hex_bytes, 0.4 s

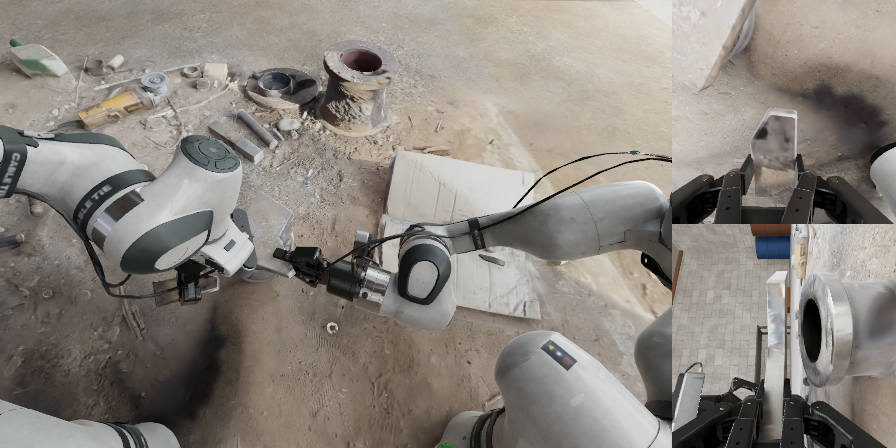R -85 623 356, -94 0 34, 0 100 0, 20. L -260 611 280, -36 93 -6, 31 6 -95, 47. Camera 769, 4 81 58, 100 -5 0

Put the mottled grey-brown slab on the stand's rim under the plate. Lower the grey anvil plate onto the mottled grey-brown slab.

9178156EF7EC82C808FF493378070978B7E063BEC8
